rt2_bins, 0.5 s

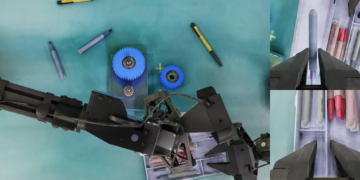R -173 -204 16, -13 67 -73, 98 19 -1, 16. L -107 -102 152, 14 -39 -91, -94 -34 0, 10. Camera -160 5 804, 21 -2 -98, 0 -100 2

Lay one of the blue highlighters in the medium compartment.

0 128 128 128 128 128 128 191 83 121 124 126 129 112 255
